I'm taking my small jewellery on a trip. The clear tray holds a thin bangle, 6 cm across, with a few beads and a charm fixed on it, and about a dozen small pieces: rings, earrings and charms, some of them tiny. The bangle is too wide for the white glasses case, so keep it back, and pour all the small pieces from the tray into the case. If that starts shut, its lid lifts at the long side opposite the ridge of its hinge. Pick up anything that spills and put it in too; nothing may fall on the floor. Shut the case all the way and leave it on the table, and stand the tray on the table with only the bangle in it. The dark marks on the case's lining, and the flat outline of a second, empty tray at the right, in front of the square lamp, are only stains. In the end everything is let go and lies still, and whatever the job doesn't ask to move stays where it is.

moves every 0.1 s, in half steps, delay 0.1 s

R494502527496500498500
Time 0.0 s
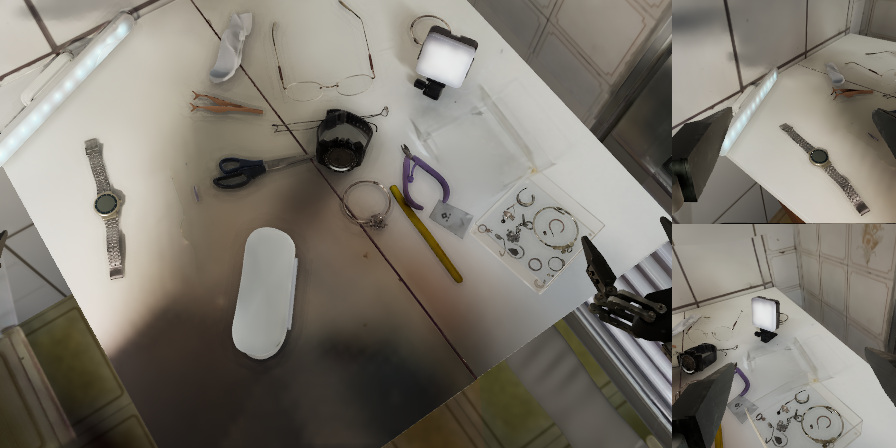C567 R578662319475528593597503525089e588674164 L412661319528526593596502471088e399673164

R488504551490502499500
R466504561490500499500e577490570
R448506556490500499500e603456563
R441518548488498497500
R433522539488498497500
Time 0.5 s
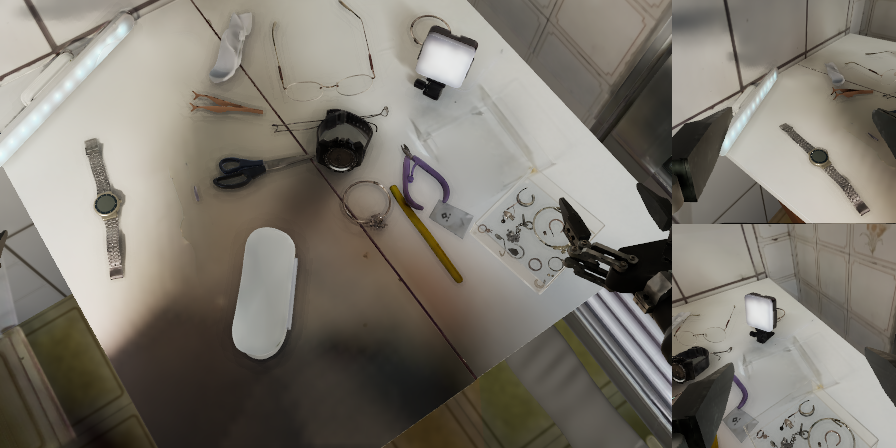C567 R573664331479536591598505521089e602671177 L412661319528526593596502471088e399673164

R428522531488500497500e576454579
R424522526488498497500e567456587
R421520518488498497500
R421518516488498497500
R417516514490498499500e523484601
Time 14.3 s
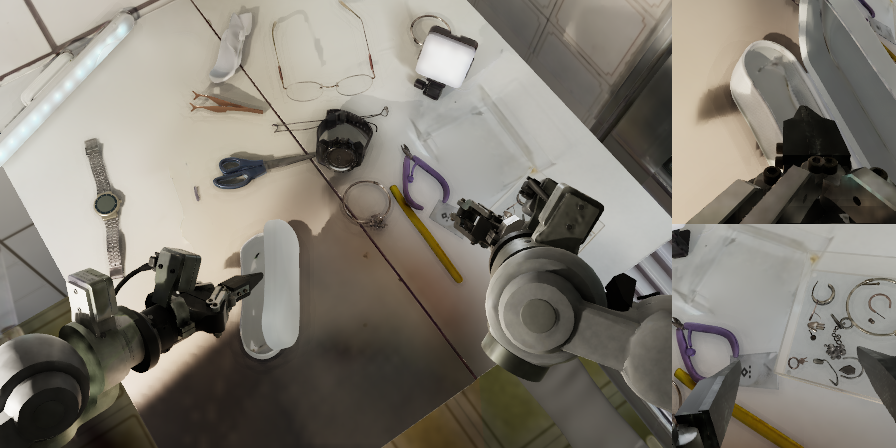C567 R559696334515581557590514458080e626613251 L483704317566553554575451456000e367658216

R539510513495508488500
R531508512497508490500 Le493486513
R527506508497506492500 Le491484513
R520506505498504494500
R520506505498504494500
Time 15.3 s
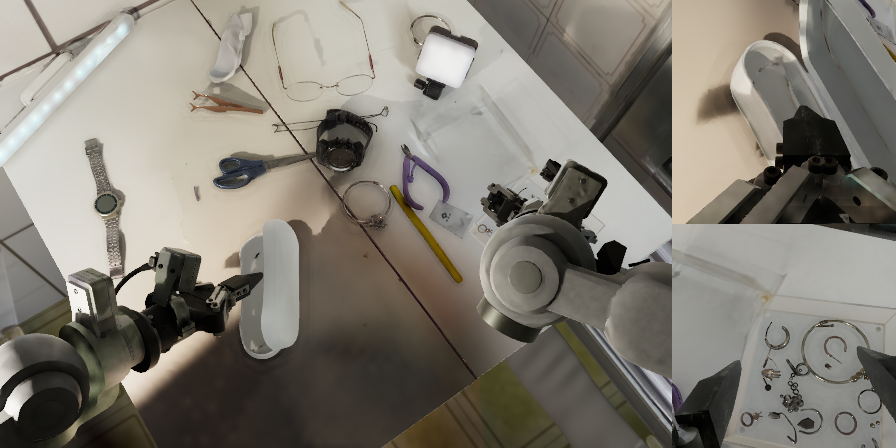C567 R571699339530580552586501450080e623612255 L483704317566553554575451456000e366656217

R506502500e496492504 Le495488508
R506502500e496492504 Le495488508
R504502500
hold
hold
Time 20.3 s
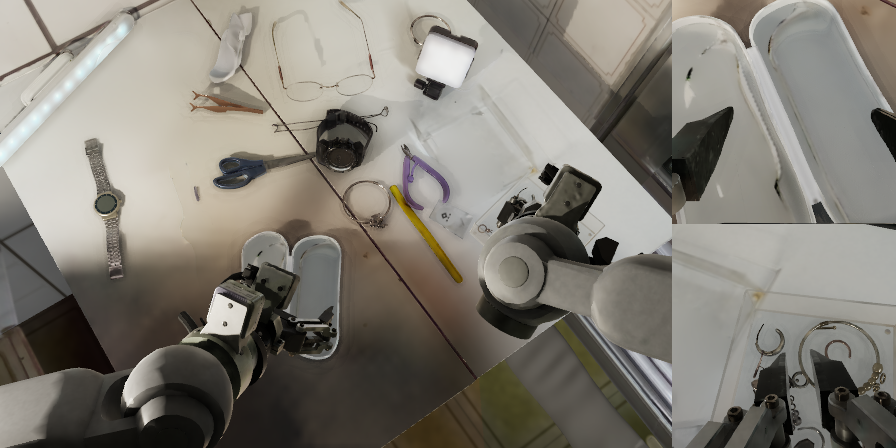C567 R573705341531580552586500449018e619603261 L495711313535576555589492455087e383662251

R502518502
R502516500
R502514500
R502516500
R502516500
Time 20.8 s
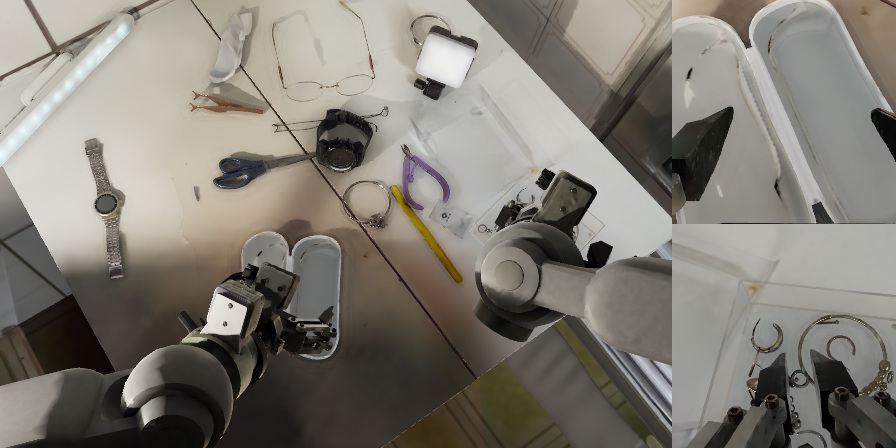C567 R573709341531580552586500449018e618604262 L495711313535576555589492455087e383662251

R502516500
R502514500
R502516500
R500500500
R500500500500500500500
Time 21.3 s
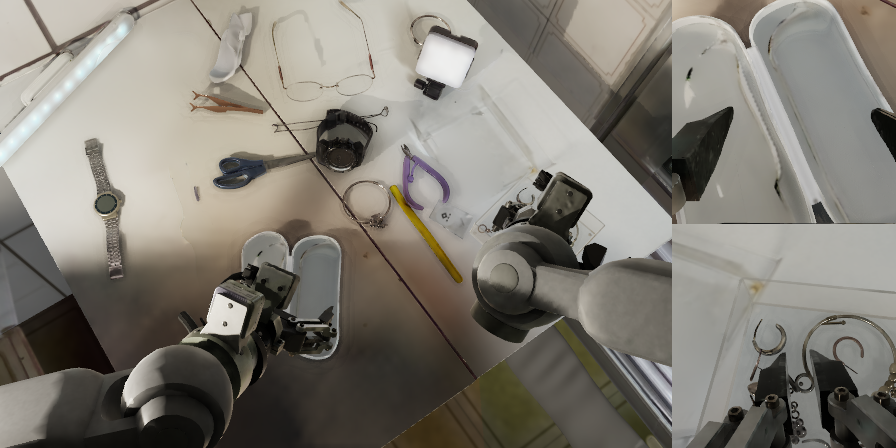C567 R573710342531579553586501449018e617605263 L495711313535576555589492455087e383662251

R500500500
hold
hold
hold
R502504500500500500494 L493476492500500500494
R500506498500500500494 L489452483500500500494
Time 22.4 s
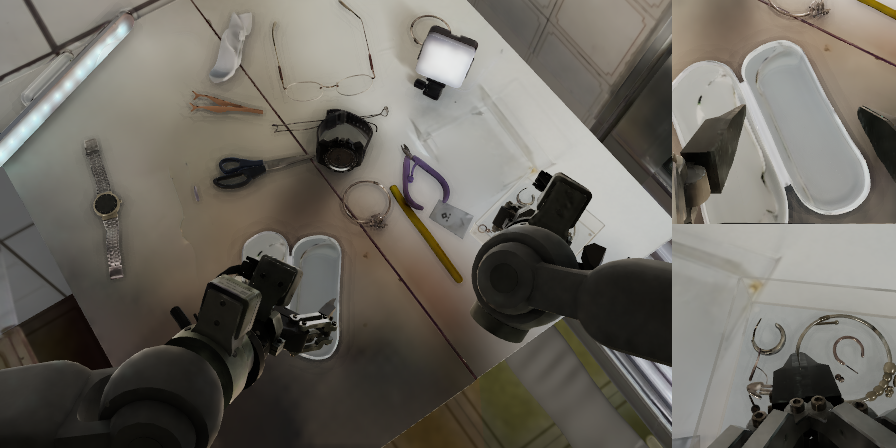C567 R573711342531579553586501449003e617605263 L498696311538573556587491452071e382655258

L562490529506508498489e540484555
R500480500 L557494536506508498489e534472556
R500460500500500500504 L559498538508508499489
R500448504 L559500536506508500489
R507434510 L561504534506508498489e541484543
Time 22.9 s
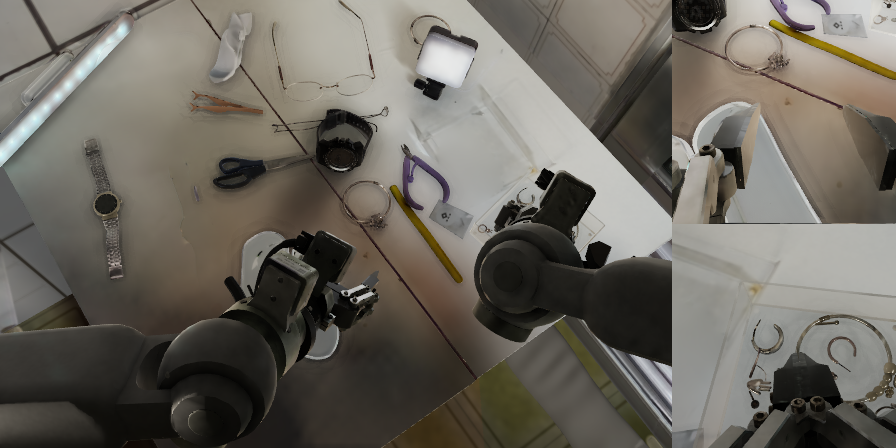C567 R573707341531579552586500449003e618603262 L513694318544569557583492445053e392652270

R513424511 L559502538506506498489e541476543
R515420515 L557506536506508500489
R522424520 L559504538506508500489
R530426524 L559508538506506500489
R536426523 L559506538506506500493e545482533
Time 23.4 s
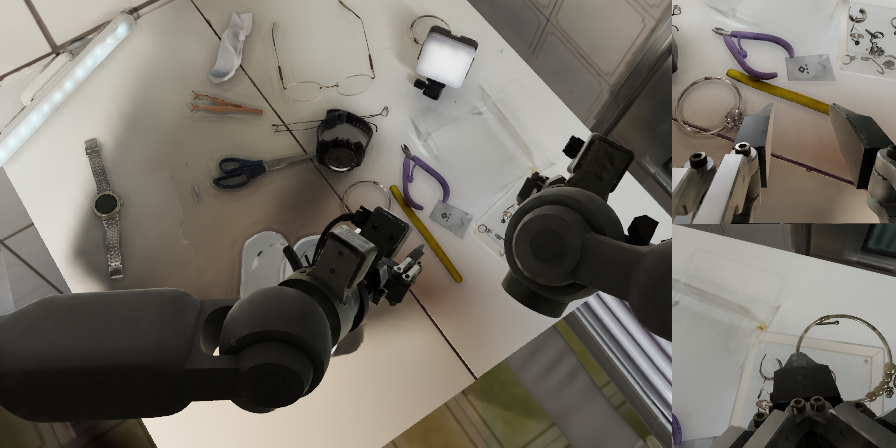C567 R577691343530580552586500450003e622598255 L529694327550565557579493439035e403650279

R532438522 L559508538506508498500e543476533
R525452518 L559506542508508497500
R521462514 L555510538506506500500
R515474511 L555508536506506500500
R507486508 L547506535506506500500
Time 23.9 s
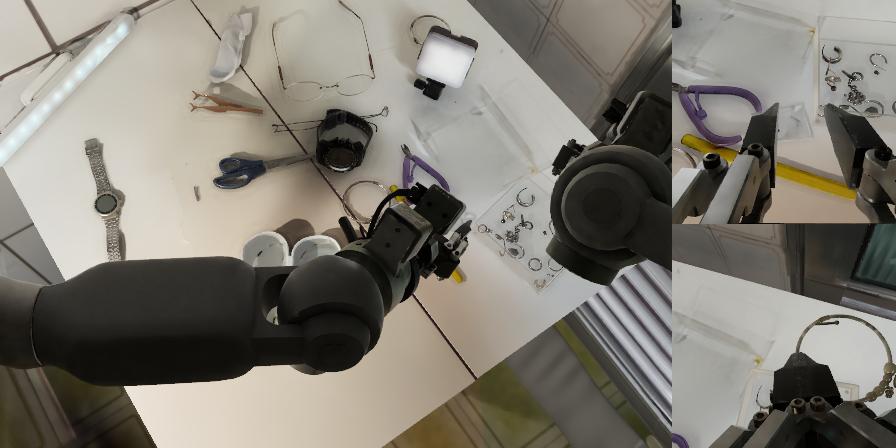C567 R583680347531579553586501449003e625596249 L547695336557560557573495432031e414647286

R502494502 L538508529
R502494502 L530508524502502500500e527484516
R502494502 L525504518502504498500e521482514
R502494502e496486500 L517504517
R500496502e496484502 L515504515502500500500
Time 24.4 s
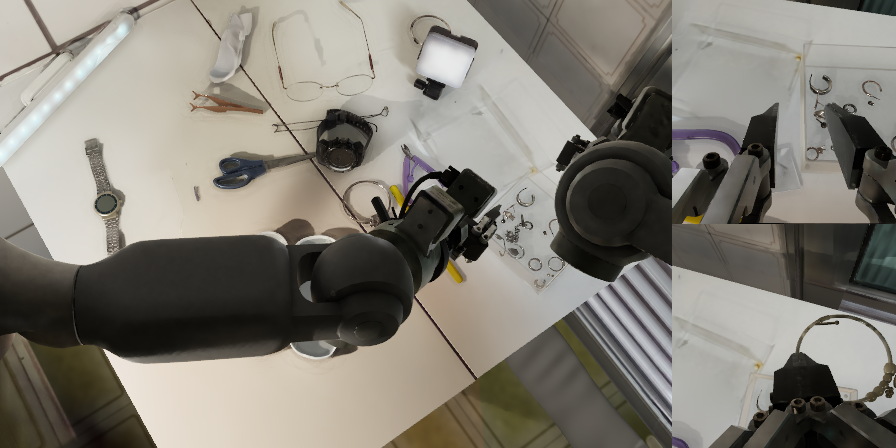C567 R583680347531579553586501449003e625596249 L554696340559558556571496429031e421645289

L517502511504502500500
L513504509
L513504509
L513502509
L511502507502502500500
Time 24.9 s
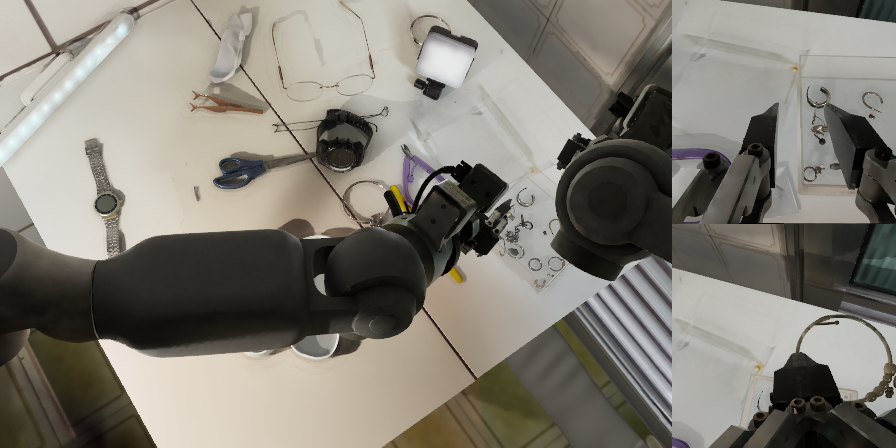C567 R583679347531579553586501449003e625595249 L558696342560557556570497429031e424645290

L506502506
L500502504
hold
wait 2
L513514509
L521526516
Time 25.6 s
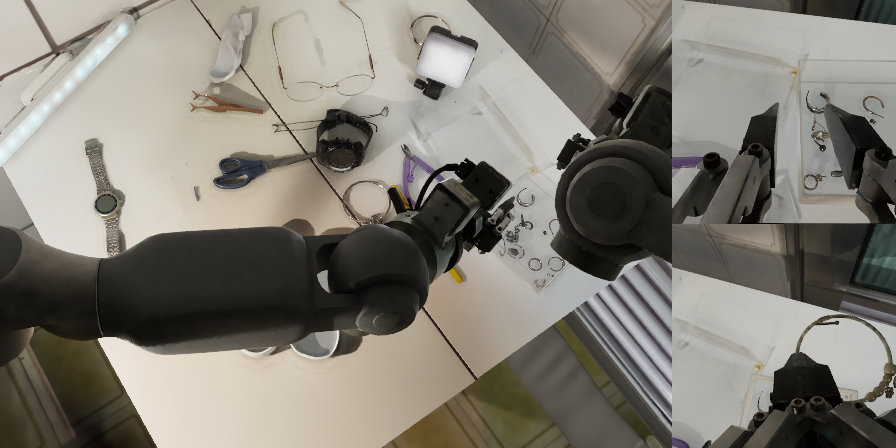C567 R583679347531579553586501449003e625594249 L560696343561556556569498428031e425645290

L519532517
L507522512
L502520506
L502520502
L502524500
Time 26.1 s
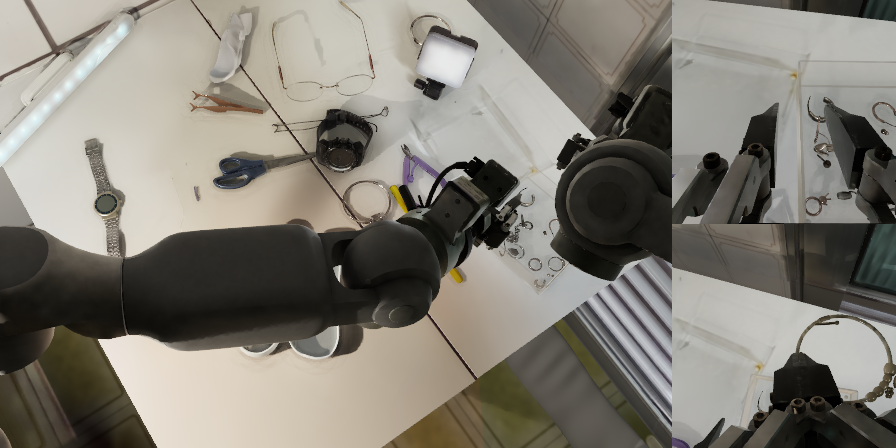C567 R583679347531579553586501449003e625594249 L563702346561556556569498428031e429646290

L502520500
L500518502
L502518500
L502518502e505520492
L502512500e503520492
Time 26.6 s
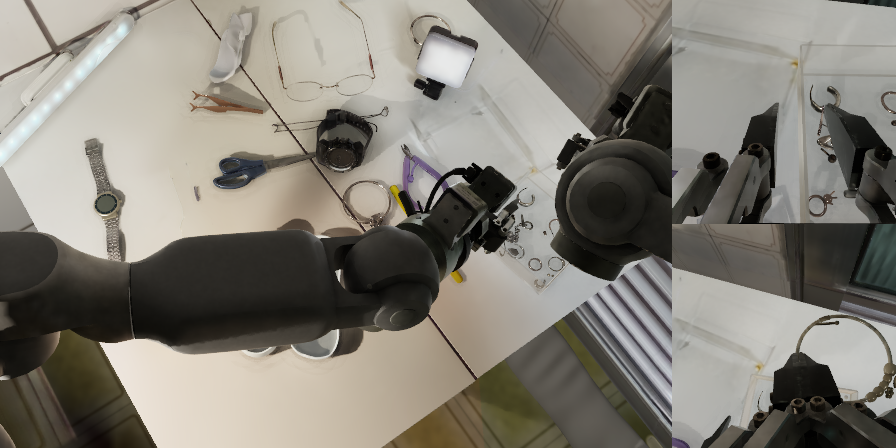C567 R583679347531579553586501449003e625594249 L563706347561556557569498428031e430648289

L500506500
hold
hold
hold
L500500500498498500469
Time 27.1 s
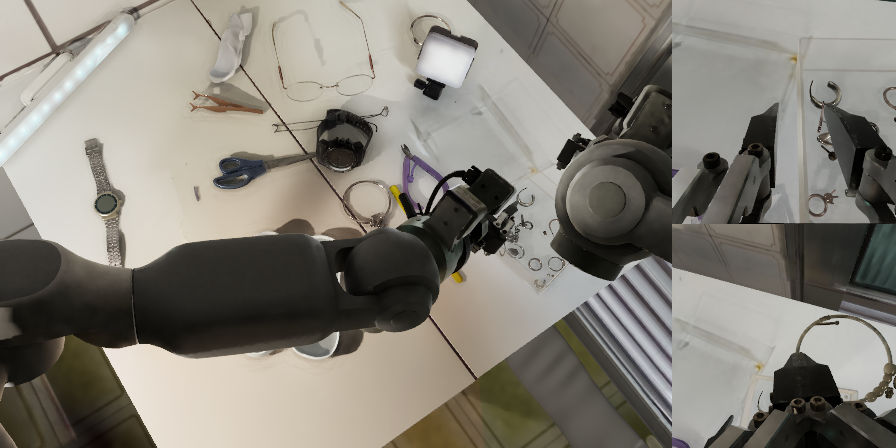C567 R583679347531579553586501449003e625594249 L563707347561556556569498428031e430650288

L500500500498498500469
L500500500500500500480
hold
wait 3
L496484500500504502499
L494466500498508504499
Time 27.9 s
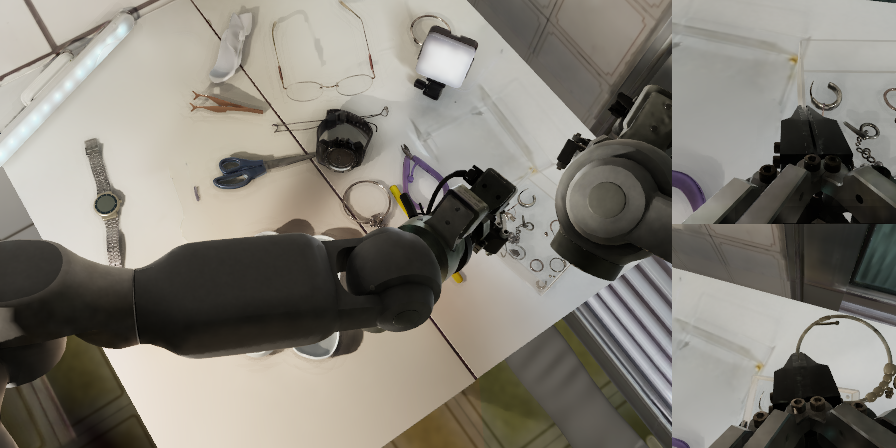C567 R583679347531579553586501449003e625594249 L563706346560557556569498428002e430649289

L484458503499520508499
L480456503499532512499
L469460508499534516499
L471462508501534516499
L471464508501534516499e486394521
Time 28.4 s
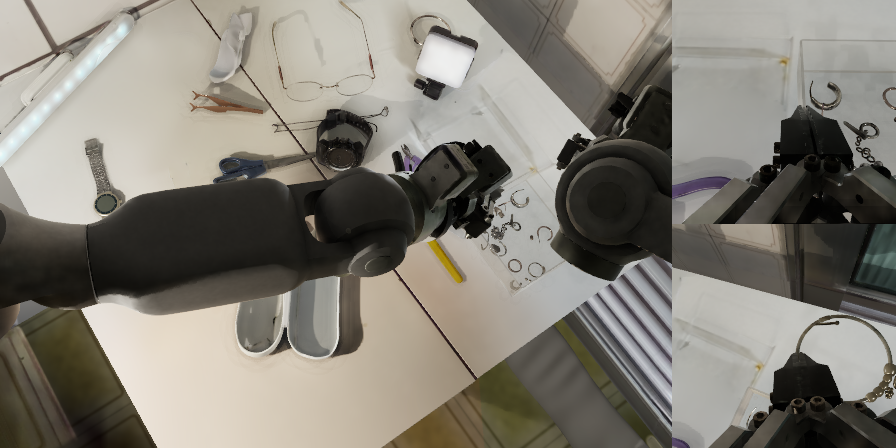C567 R583679347531579553586501449003e625594249 L559699345566565539550501413002e424635293

L470466506501534518499e493388519
L469464508505534518499
L470468506505534518499
L472474502505534518499
L474472504505534518499e522418502
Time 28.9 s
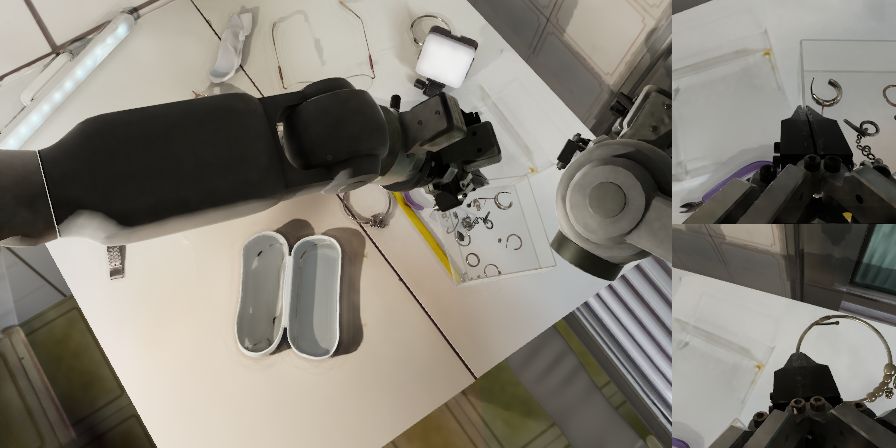C567 R583679347531579553586501449003e625594249 L552692343565574517518507402002e423613296

L478476496505536516499e526426500
L476478500509536515499
L476484496509534515499
L477484492509534515499
L479484488509536515499
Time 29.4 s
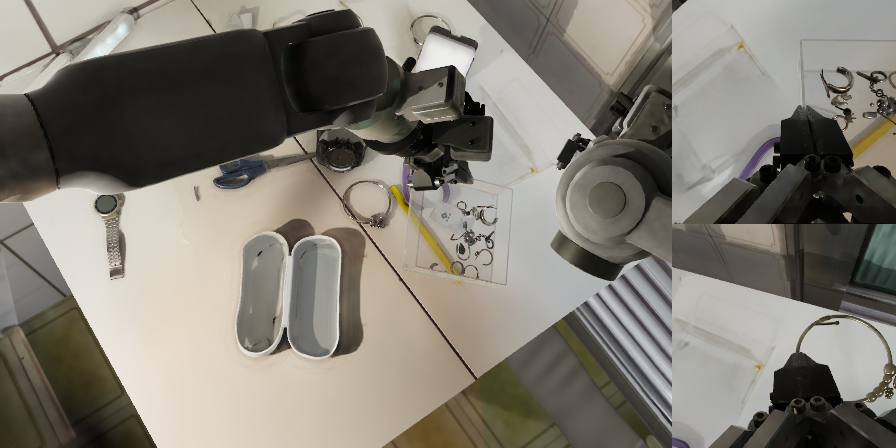C567 R583679347531579553586501449003e625594249 L546687341556583501483513402002e428598296

L479486490509536513499e516484499
L479486488511534513499e508494499
L483486483509534511499
L484484475511536509499
L480484479513536511499
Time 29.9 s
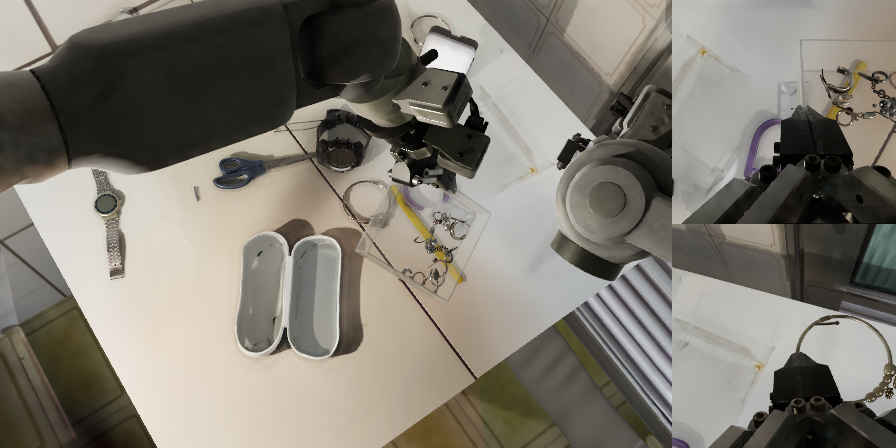C567 R583679347531579553586501449003e625594249 L540684336544589492451517415002e431593295

L476488476511538511499e498494498
L480488473513538509499e494502500
L484486469510536505499
L478486468513538507499
L476486472515536507499
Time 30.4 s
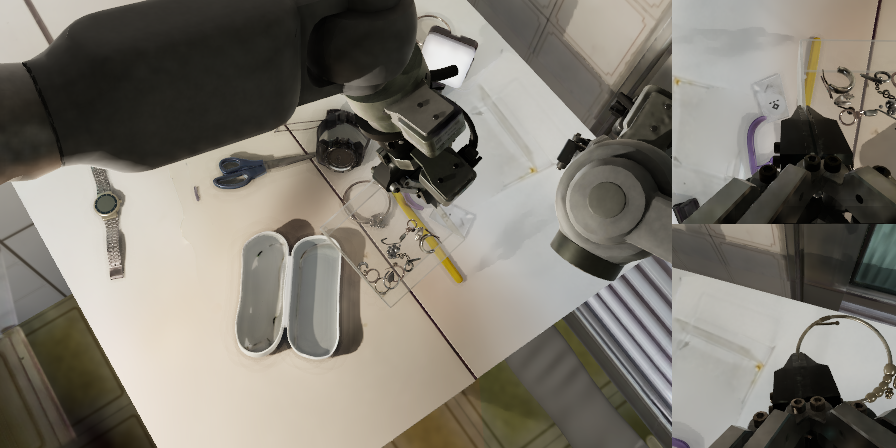C567 R583679347531579553586501449003e625594249 L534682330533594489424520438002e431590294

L474490470515536507499e478500498
L472492468512538505499e472510498
L479490461510538503499
L475492466512538503499
L473492466514538503499
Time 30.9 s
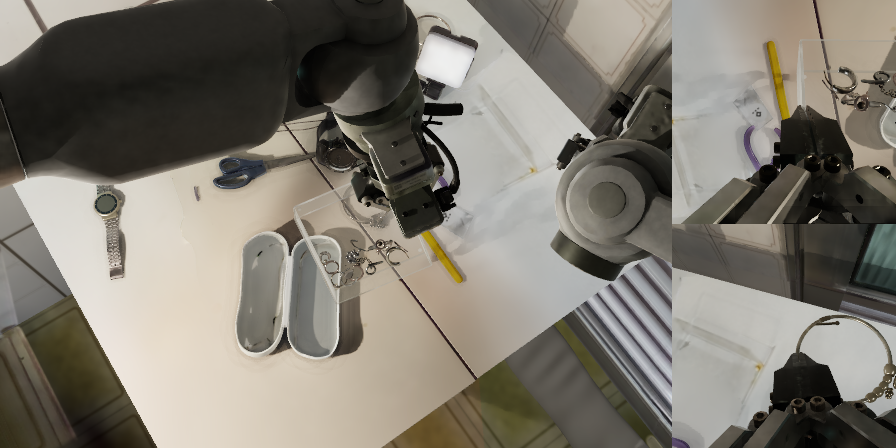C567 R583679347531579553586501449003e625594249 L527680324524597492407521470002e426588293

L472494468514538501499e463506493
L473494464514540501499e460512495
L475496464512538499499
L473496464512538499499
L472496468512538497499
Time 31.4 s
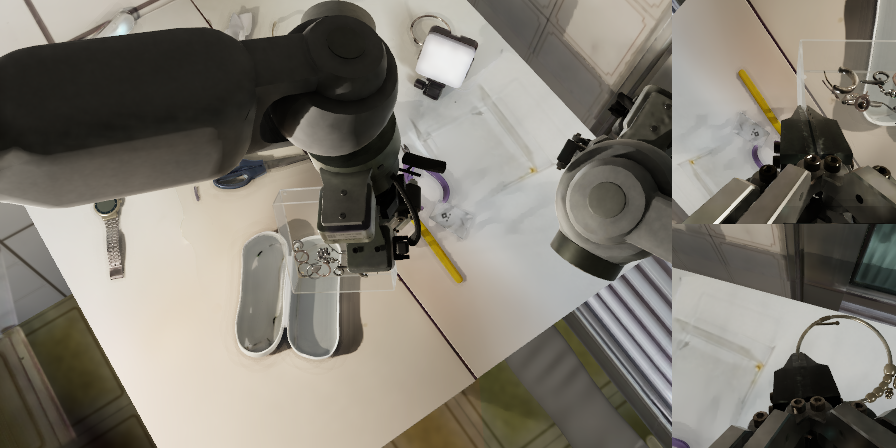C567 R583679347531579553586501449003e625594249 L518679316521598497403521509002e416588291

L472496468512538497499e453518489
L472498468512538497499e451526490
L473500466512540495499
L476502468510538493499
L476502472508534495499
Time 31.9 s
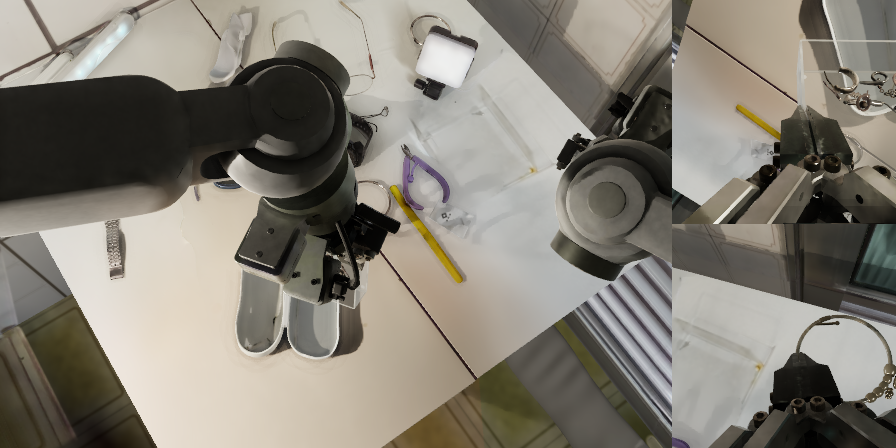C567 R583679347531579553586501449003e625594249 L511679310523597500411521541002e407590287

L484500479506524498499
L489498485504520496499
L489500487504520496499
L470502496508518501499
L470504496506514504499
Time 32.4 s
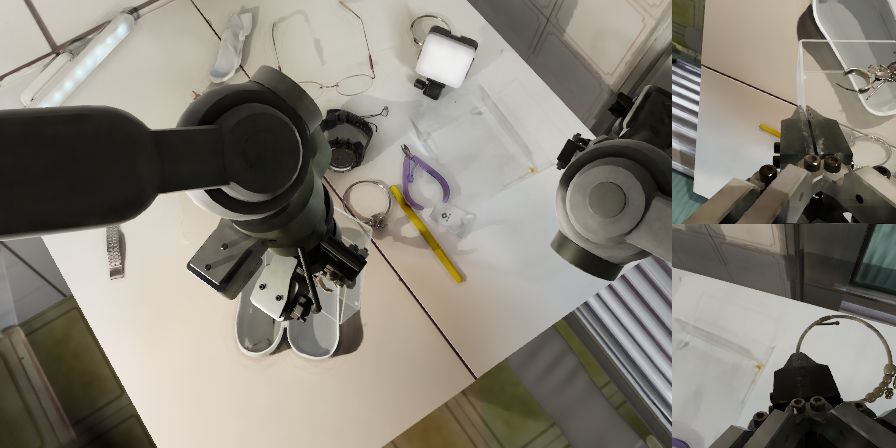C567 R583679347531579553586501449003e625594249 L509679306528596500424523560002e405577282

L483504493502510502499e518450479
L487502493504512500499e517458481
L486502495504516500499
L487502493502512500499
L494502496
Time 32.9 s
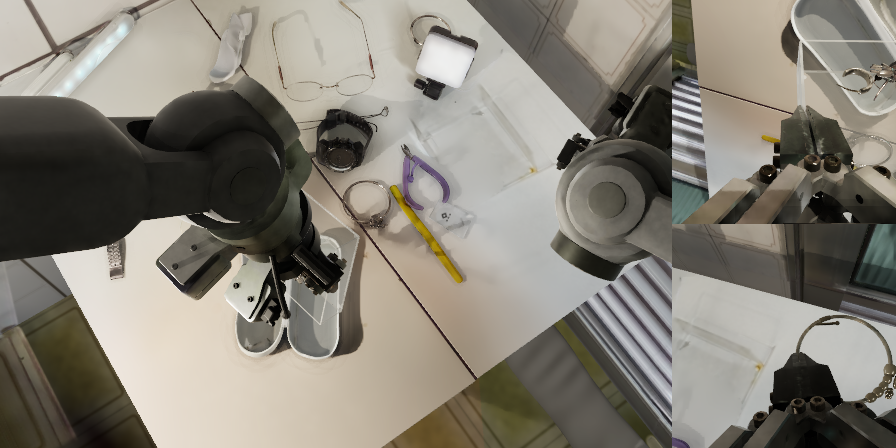C567 R583679347531579553586501449003e625594249 L505680305528596500431520570002e408564276

Le506490494
Le508488495
hold
hold
hold
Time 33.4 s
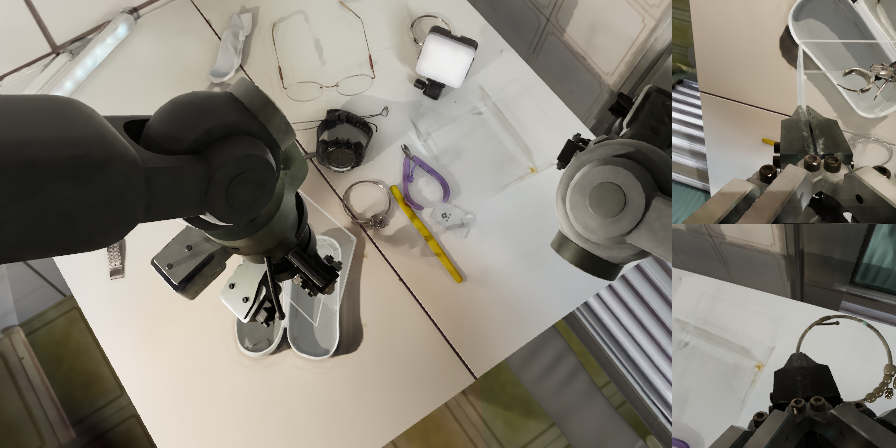C567 R583679347531579553586501449003e625594249 L504680305528596499432520570002e409563275

L497500492504508498499
L495502484506516494499
L488506475507524489499e469502484
L484510469507528489499e466498478
L476510470507530489499
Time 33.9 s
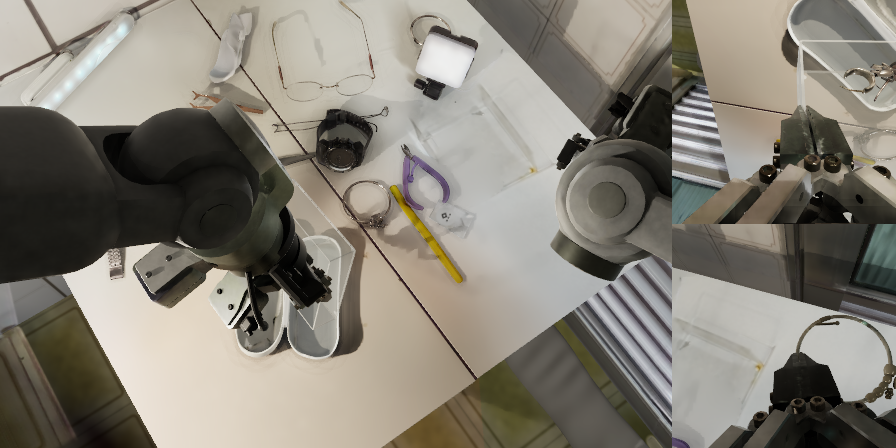C567 R583679347531579553586501449003e625594249 L503681302533594501444519581002e404564273

L476510472507530487499
L476512472505528486499e462504477
L478510472505530486499e476490474
L466512478507530487499
L469510482505528488499
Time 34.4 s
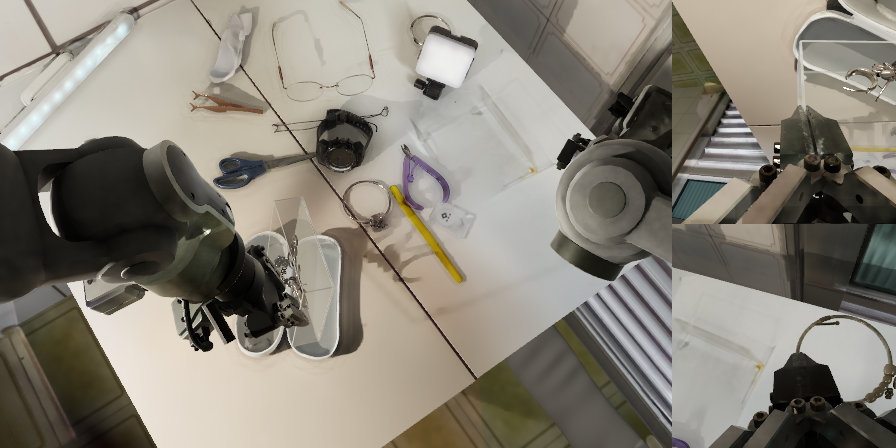C567 R583679347531579553586501449003e625594249 L497683296543590497472517594002e394567268

L469512482503528486499e475506482
L469512486503530486499e479508486
L472512496501516486499
L482508505499502482499
L484506501499498480499
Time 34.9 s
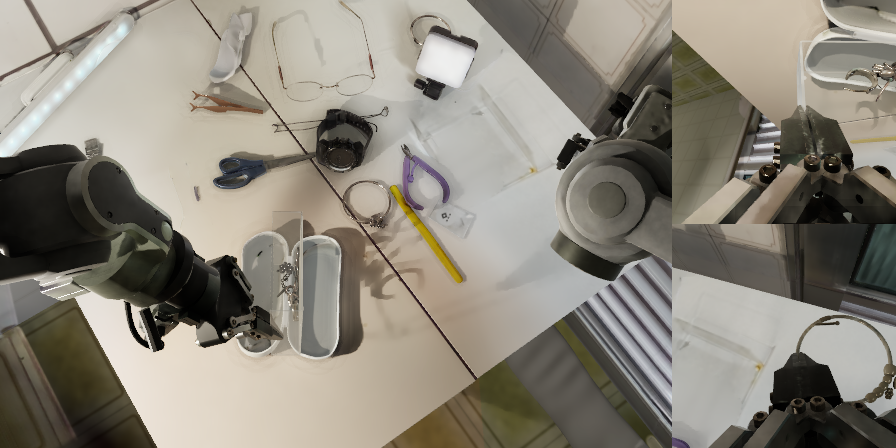C567 R583679347531579553586501449003e625594249 L491685293554584490495515599002e385571263

L486504499499498480499
L486502497499498482499
L486502499499498484499
L488500501499500484499
L488502501499500484499
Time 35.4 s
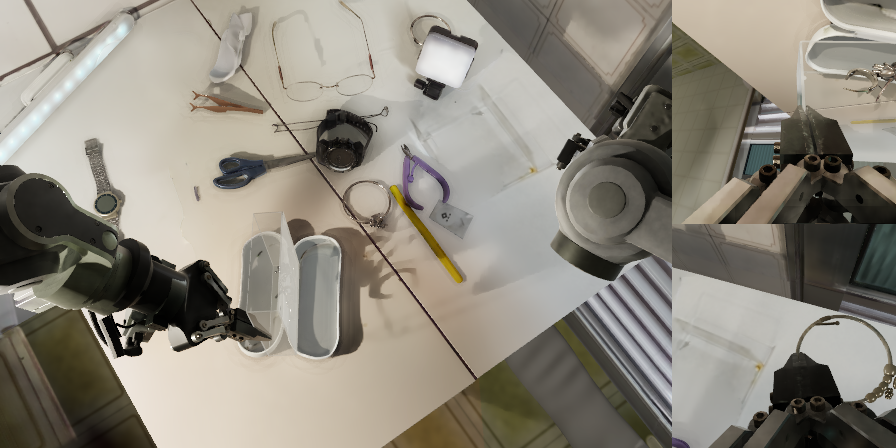C567 R583679347531579553586501449003e625594249 L488685292567573490497516599002e376579258

L486502501499498484499
L486502499499498484499
L486504501501500484499
L486504501501500484499
L484504501499498482499
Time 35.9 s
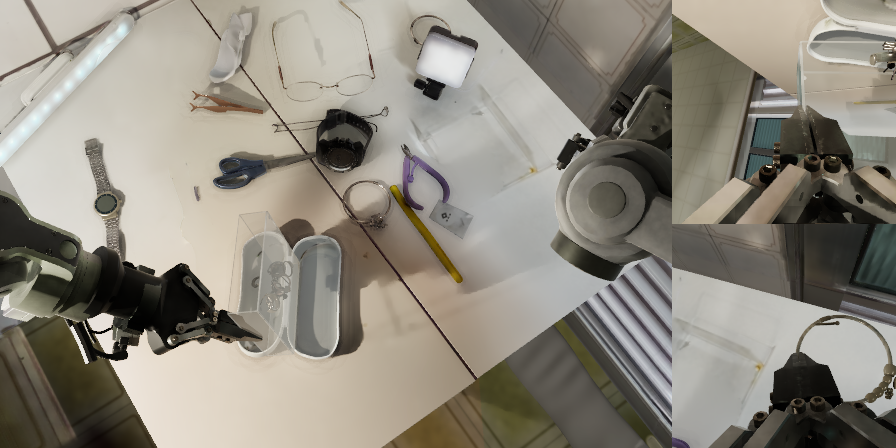C567 R583679347531579553586501449003e625594249 L486685292577563490500515599002e370586254

L484506499499498482499
L484508501499498482499
L486506499499500482499
L486508501499500486499
L488508501499500490499e489526493
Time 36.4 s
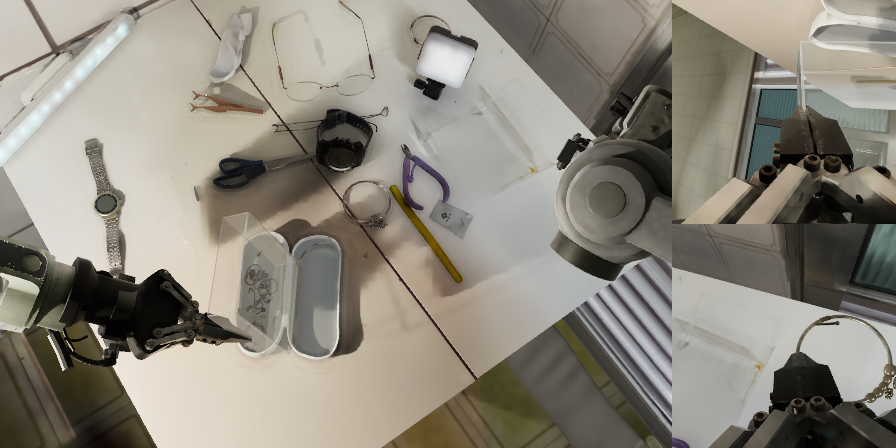C567 R583679347531579553586501449003e625594249 L483685292587549491502515599002e366592251

L500492504492490507499e489502481
L513476509487478519499
L529464510488478523499
L533470506486480525499
L537476507486480525499
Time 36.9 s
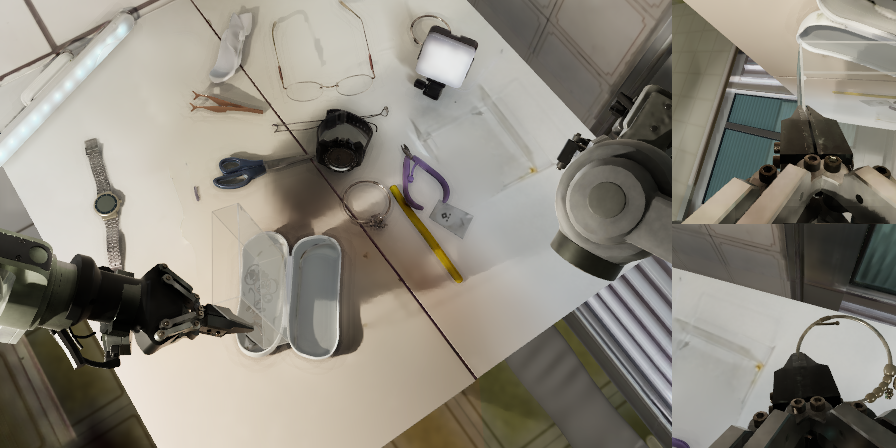C567 R583679347531579553586501449003e625594249 L484683296581559499484524596002e366590248

L537480509486480525499
L537486509486480525499
L537486511488480525499
L537488509486480527499
L537488511486480527499
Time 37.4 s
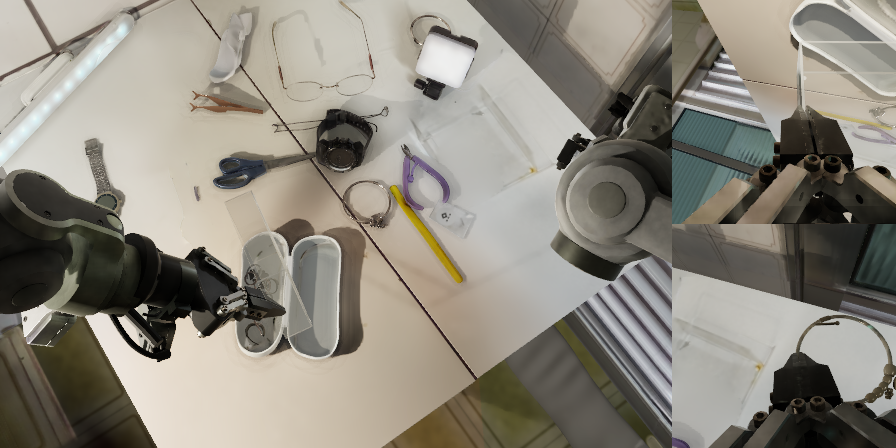C567 R583679347531579553586501449003e625594249 L493680299565576505458530585002e376579256

L535490515488480525499
L534490522488480527499
L534492522488478527499e617414537
L532492524490480523499e620416525
L514496521495488516499
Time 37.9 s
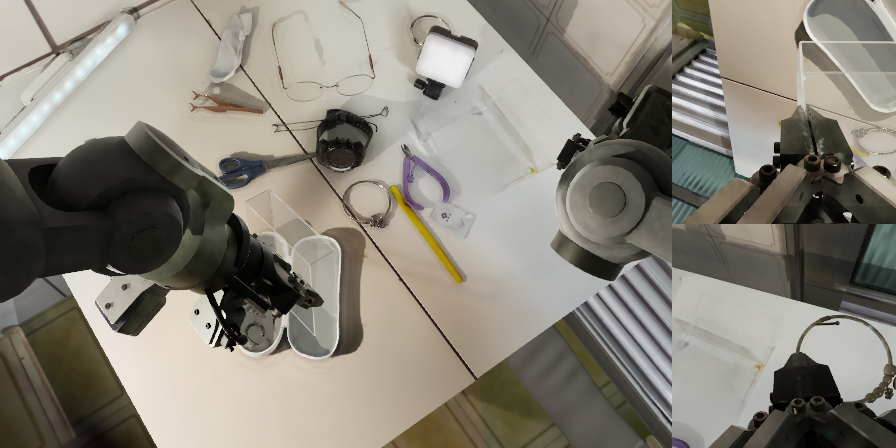C567 R583679347531579553586501449003e625594249 L503678302543590503434529569002e399562268

L510498521495490514499
L513500515493488515499
L515498515495488512499e570464503
L513496513497490510499e560470500
L507498514499494508499
